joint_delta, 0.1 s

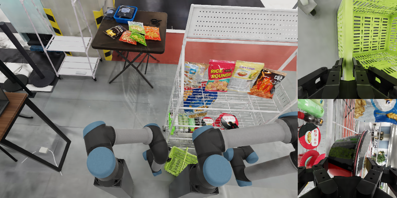R joints -262 -14 126 -198 -22 176, 411 -553 696, 92 16 -37, 36 6 93, 70. L joints -244 40 53 -198 -106 -43, 256 -135 189, -15 -35 -93, -36 -85 38, 17. Camera -165 48 1849, 56 2 -83, 6 -100 2

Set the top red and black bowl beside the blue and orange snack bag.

R501505497497500502461 L500500500500500500483
